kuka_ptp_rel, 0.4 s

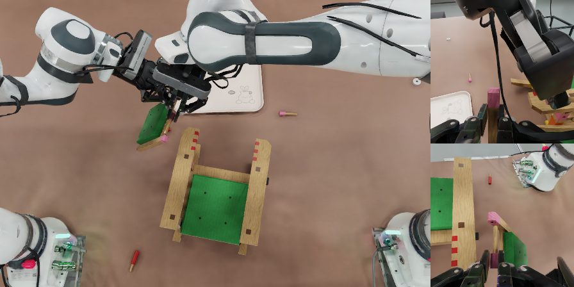R joints 36 28 23 -90 26 119 -120, 285 128 264, -42 37 -83, 30 92 26, 12. L joints -13 1 -17 -137 -75 123 131, 358 122 237, -25 -80 -55, -95 30 -1, 14. Camera -82 7 1034, 35 2 -94, -1 -100 -2

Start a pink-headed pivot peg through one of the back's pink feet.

R: PTP_REL {A1 0.01, A2 -0.09, A3 -0.05, A4 -0.08, A5 0.05, A6 -0.02, A7 -0.04}
R: GRIP(0.0)
L: GRIP(0.1)
